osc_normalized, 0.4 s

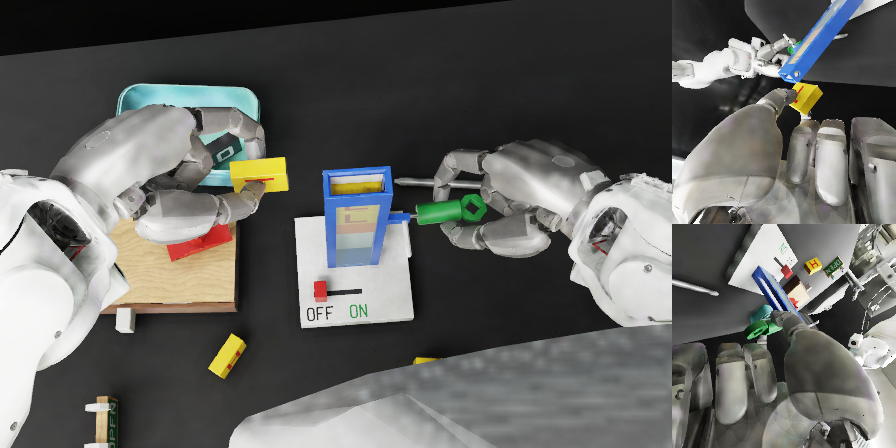R 415 -96 147, 5 61 -79, -100 8 0, 15, tips -42 -84 194, -42 -109 196, -24 -79 96, -4 -83 91, 16 -88 80. L 432 79 291, -2 -73 -68, 100 -2 -1, 13, tips -41 83 193, -41 105 194, -25 76 99, -5 79 94, 14 82 84. Camera 191 54 871, 31 -5 -95, -17 -99 0

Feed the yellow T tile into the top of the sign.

[0.000, 0.000, 0.000, 0.000, 0.000, 0.000, 0.80, 0.000, 0.000, 0.000, 0.000, 0.000, 0.000, 0.000, 0.000, 0.000, 0.000, 0.000, 0.000, 0.000, 0.000, 0.000, -0.055, -0.409, 0.028, 0.002, -0.024, -0.069, 0.82, 0.000, 0.000, 0.000, 0.000, 0.000, 0.000, 0.000, 0.000, 0.000, 0.000, 0.000, 0.000, 0.000, 0.000, 0.000]
